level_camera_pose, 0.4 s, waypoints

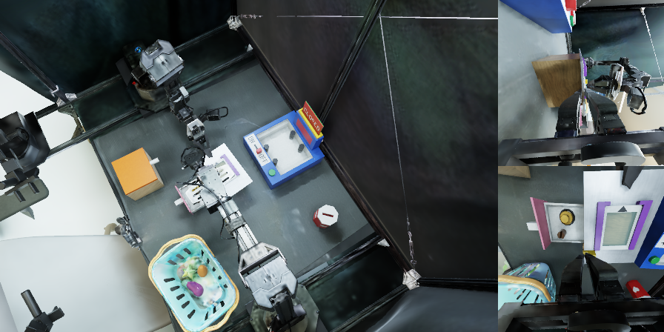R -111 1070 246, -4 100 4, 81 1 59, 0. L -130 1099 381, 59 0 -81, 0 -100 0, 4. Camera 1193, 0 95 30, 100 0 0
R472768311496600504581501559000 L468775345559500419500400500004

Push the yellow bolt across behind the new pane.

R477768314498600502582501558000 L468775345559500419500400500000
